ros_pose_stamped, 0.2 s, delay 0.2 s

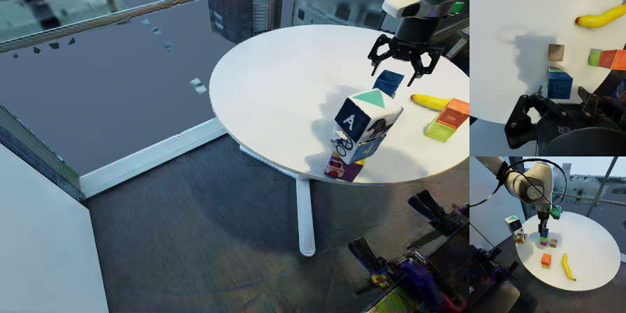R 547 -222 153, -3 1 -100, -95 -32 3, 88. Camera 275 413 539, 56 -27 -78, -50 -86 -6
pose: {position: {x: 0.5475, y: -0.2222, z: 0.1531}, orientation: {x: 0.811, y: -0.585, z: -0.015, w: 0.005}}
gripper: {position: 0.0882}

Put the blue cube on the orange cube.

pose: {position: {x: 0.5522, y: -0.2239, z: 0.1392}, orientation: {x: 0.809, y: -0.588, z: 0.001, w: 0.002}}
gripper: {position: 0.0883}
